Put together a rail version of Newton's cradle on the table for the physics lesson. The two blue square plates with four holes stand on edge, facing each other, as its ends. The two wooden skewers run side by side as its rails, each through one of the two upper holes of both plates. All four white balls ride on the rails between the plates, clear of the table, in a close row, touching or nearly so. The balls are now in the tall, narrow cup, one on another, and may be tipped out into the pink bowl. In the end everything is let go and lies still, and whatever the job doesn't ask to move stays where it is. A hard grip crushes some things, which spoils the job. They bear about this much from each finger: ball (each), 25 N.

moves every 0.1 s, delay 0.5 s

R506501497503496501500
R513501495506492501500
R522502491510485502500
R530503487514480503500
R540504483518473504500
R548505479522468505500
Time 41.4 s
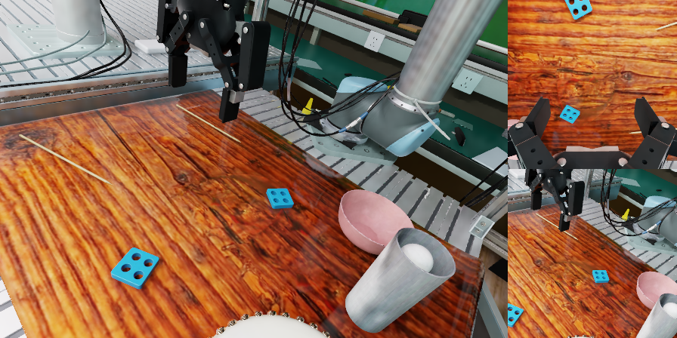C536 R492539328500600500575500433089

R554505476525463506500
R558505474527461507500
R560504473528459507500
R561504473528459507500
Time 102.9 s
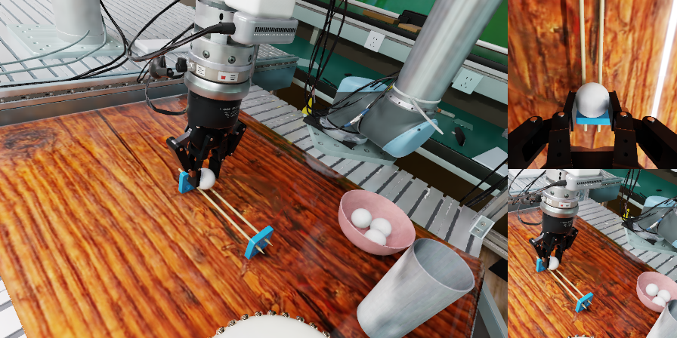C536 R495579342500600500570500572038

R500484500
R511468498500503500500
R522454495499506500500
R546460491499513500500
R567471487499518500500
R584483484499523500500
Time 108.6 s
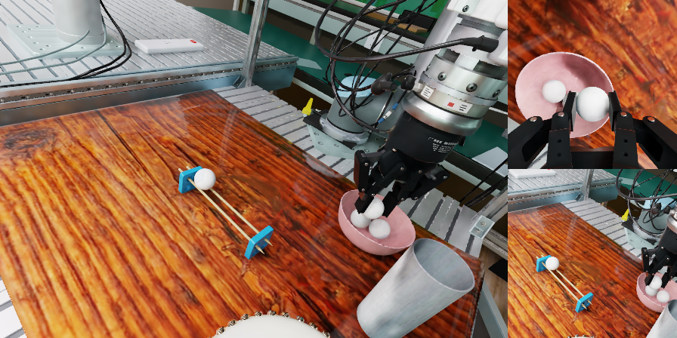C536 R564569329500600500600500504037

hold
hold
hold
hold
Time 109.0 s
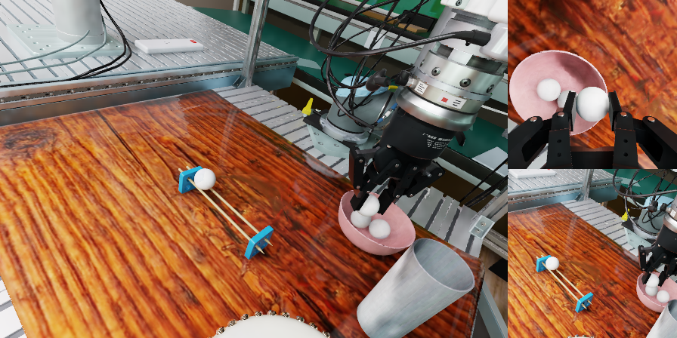C536 R561568329500600500600500504037

hold
R494501501500498500500
R488500502500495500500
R471500504500489500500
R455500505500483500500
R438500507500477500500
R426500509500472500500
R417500510500469500500
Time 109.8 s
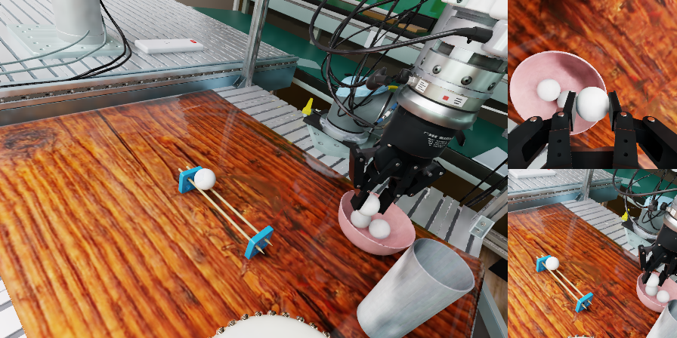C536 R561567329500600500600500504037

R413500511500467500500
R410500511500467500500
R409500511500466500500
R410501511500466500500
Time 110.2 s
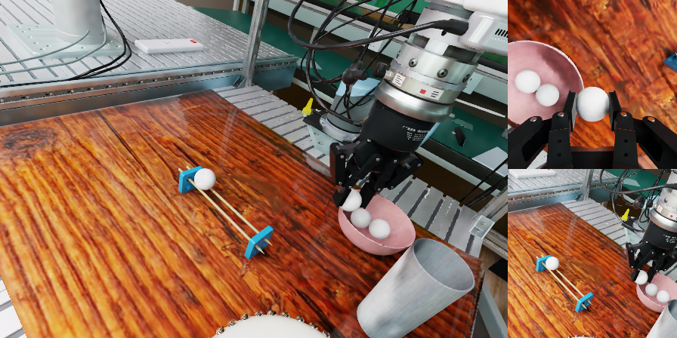C536 R554567329500600499599500514037

R411501511501467500500
R427513510501473500500
R442525508501478500500
R462533506500486500500
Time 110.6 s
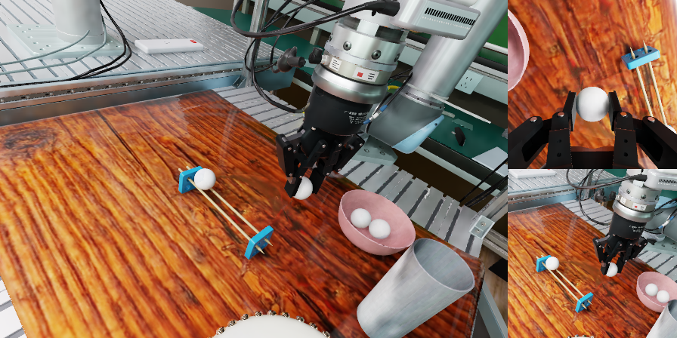C536 R534567331500600499592500539037

R476537504500492500500
R487533503500496500500
R493528503
R496520503
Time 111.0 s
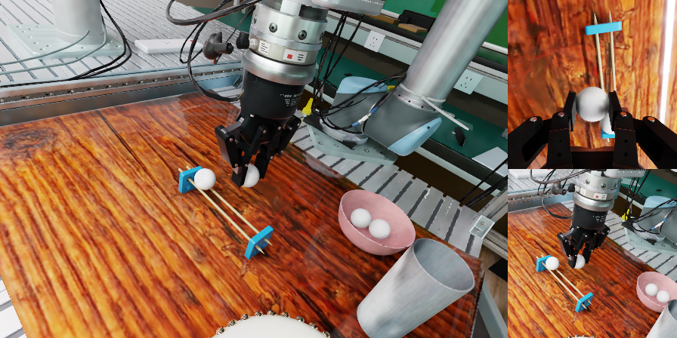C536 R511568334500600499576500565037

R497515503
R498510502
R499507502
R499504501
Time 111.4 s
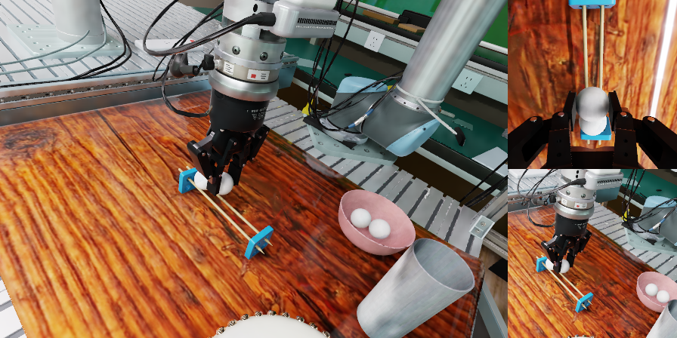C536 R503575335500600499570500571037

R500503501
R500502501
R500502501
R500502501500500500509
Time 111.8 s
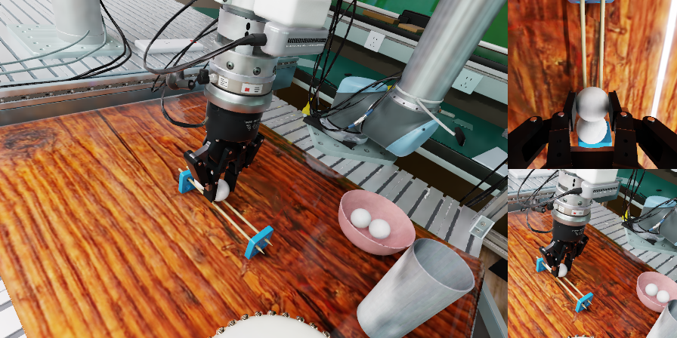C536 R503579335500600499570501572037

R500501500500500500509
R500501500500500500509
R500500500500500500509
R500500500500500500506
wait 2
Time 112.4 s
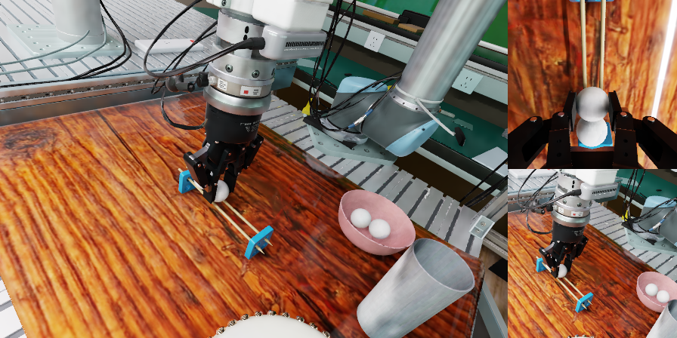C536 R502580335500600499570500572037

R500492500
R500484500
R510468500
R519453501500502500500
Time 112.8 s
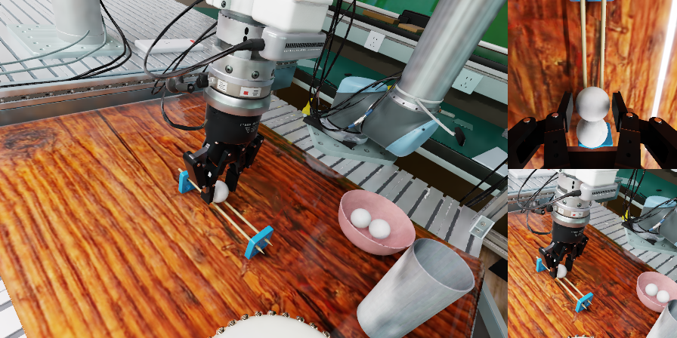C536 R502580336500600499570500572045

R546459502500504501500
R569469503500507501500
R589482504500509501500
R601492506500510500500
R607498507500511500500
R609501507500511500500
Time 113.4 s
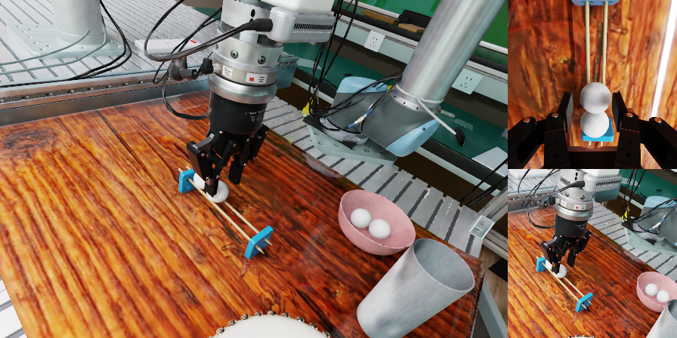C536 R504574336500600500570500571045

R610502507500511500500
R609502507500511500500
R599502507500510500500
R588502506500509500500
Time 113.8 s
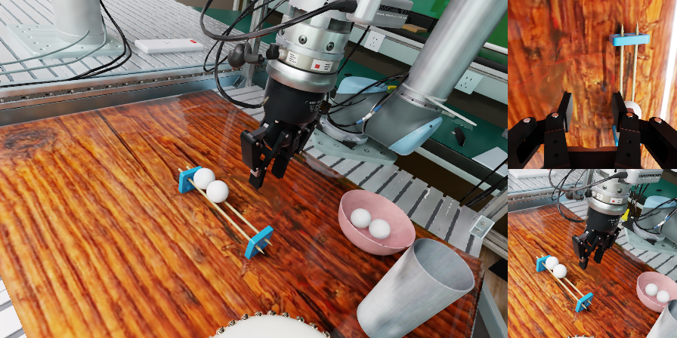C536 R523568336500600500575500567045

R569501506500507500500
R554501504500505500500
R535500503500503500500
R522500502
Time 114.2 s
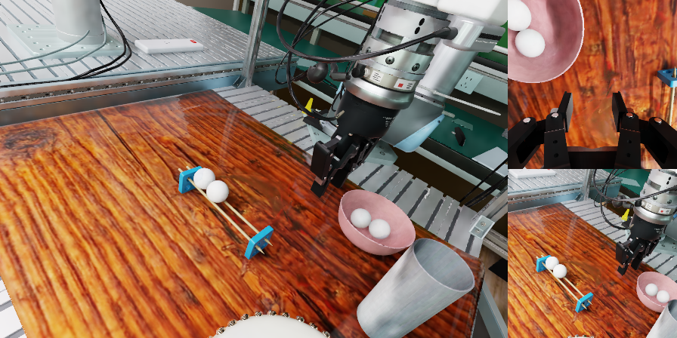C536 R550569338500600500580500559045

R512500502
R506500501
R503500501
hold
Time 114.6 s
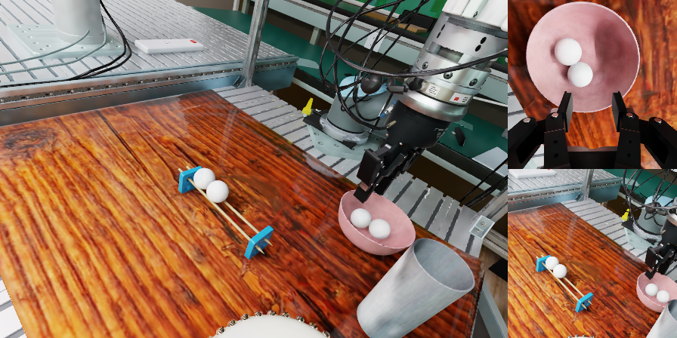C536 R568569339500600500584500554045

hold
hold
hold
hold
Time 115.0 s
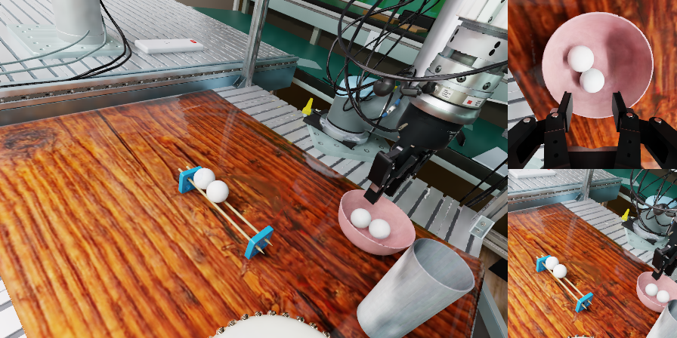C536 R571570339500600500585500553045

hold
R499503500500504500500
R499506501500508500500
R498514502500517500500
R496521502499525500500
R496532502499524500500
R497540502499520500500
R498539501500513500500
R499535500500508500500
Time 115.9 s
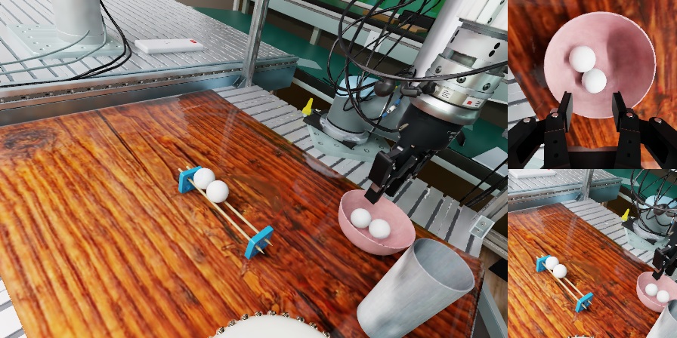C536 R572570340500600500586500551045

R499529500500504500500
R499523500
R499516500
R499510500
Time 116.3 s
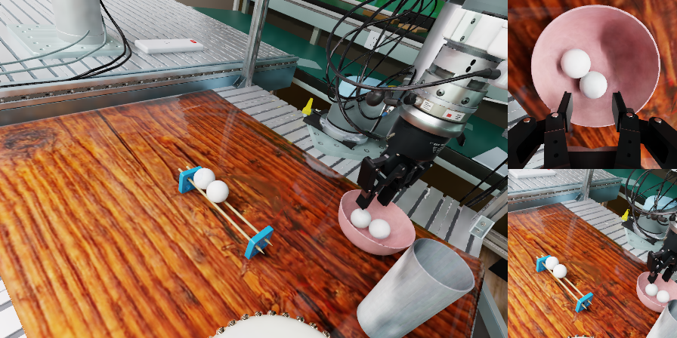C536 R571575340500600499593501536045

R499506500500500500491
R499503500500500500491
R499502499500500500491
hold
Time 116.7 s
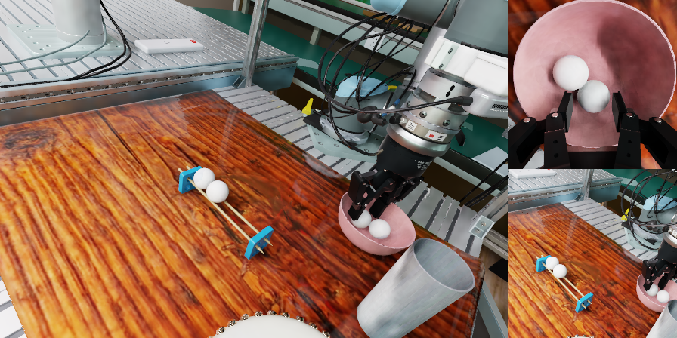C536 R571583340500600499595501530045

R500500499500500500494
hold
R500491500
R500482500
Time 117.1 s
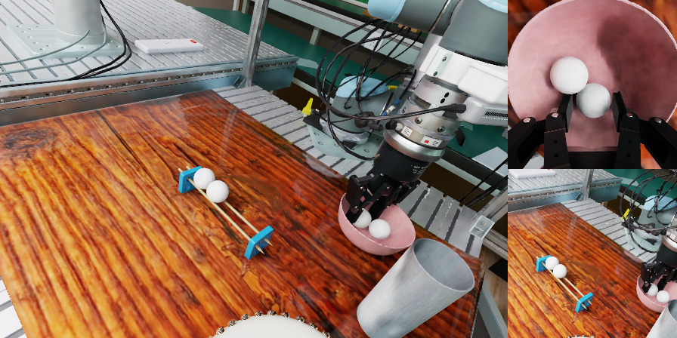C536 R571586341500600499596501530044

R498460500
R496440500
R479441498
R464448496
R460464496
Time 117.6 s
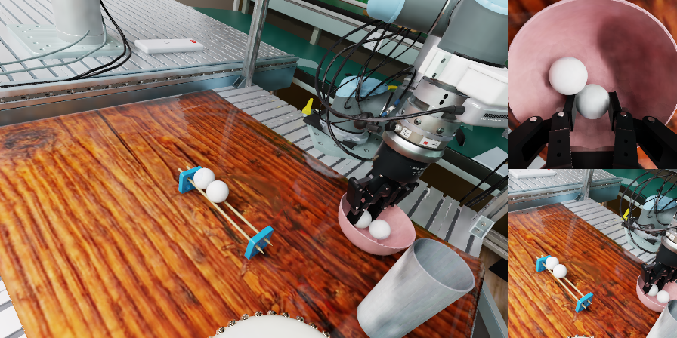C536 R571586340500600499596501530037

R462477496
R473488498
R483494499
R491497499
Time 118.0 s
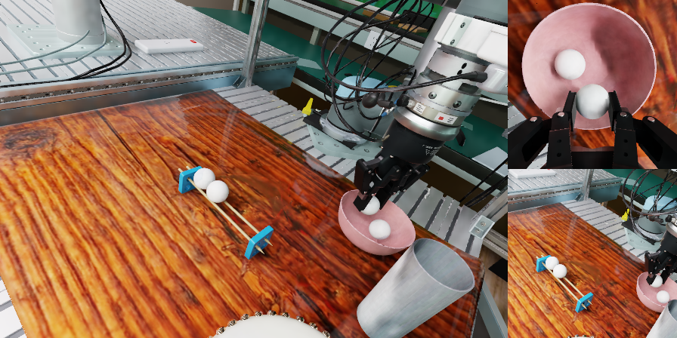C536 R569575340500600500596500530036

R496498500
R498499500
hold
hold
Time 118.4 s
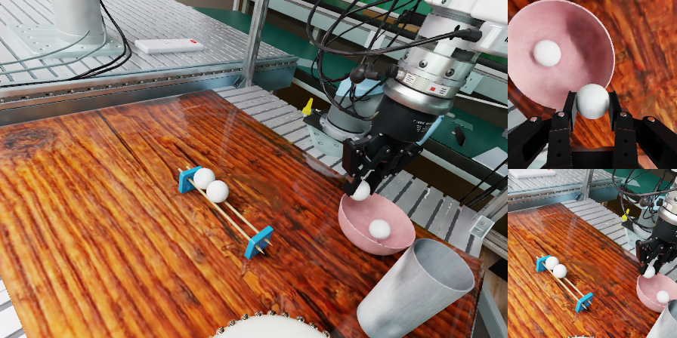C536 R560568339499600499596501530036

hold
hold
R494500499500498500500
R488499497500497500500
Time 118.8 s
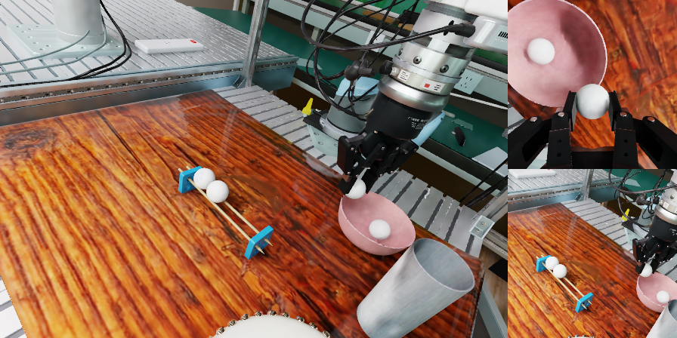C536 R558568339499600499596501530036

R469499494500491500500
R453499491500487500500
R435499487500481500500
R421499485500477500500
R412499483500475500500
R407499483500473500500
R406500483500473500500
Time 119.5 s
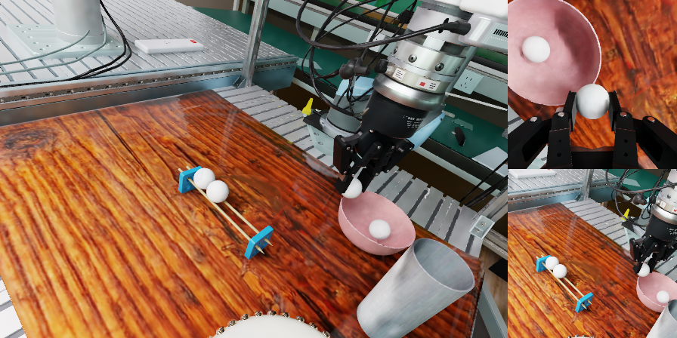C536 R555568338500600499595500533036

R406500483500473500500
R423513486500478500500
R439526489500483500500
R460533493500489501500
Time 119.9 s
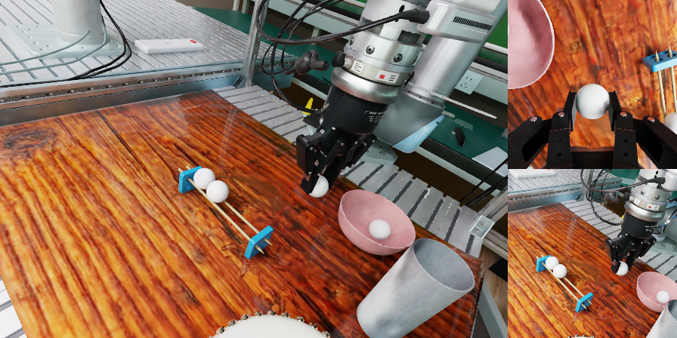C536 R538567335500600500587500549036

R476537496500493501500
R487532499500496501500
R493526501
R496519502
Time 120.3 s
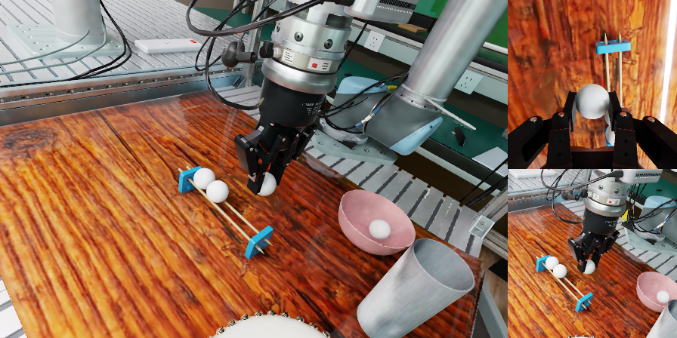C536 R517568331500600500575500566036

R497514503
R498509503
R498506502
R499504501
